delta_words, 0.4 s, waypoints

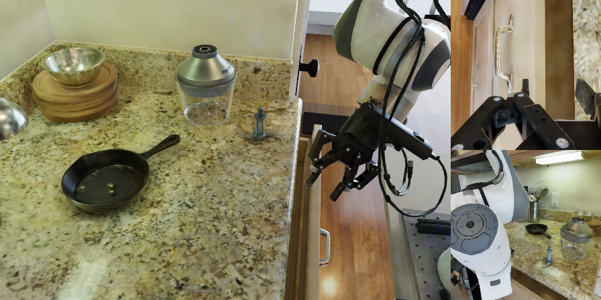R 187 526 558, -53 77 -35, -85 -50 18, 54. Camera 517, 0 61 79, 100 0 0

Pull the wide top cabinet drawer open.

R left 7 down 56 away 2 tipright 1 open 1
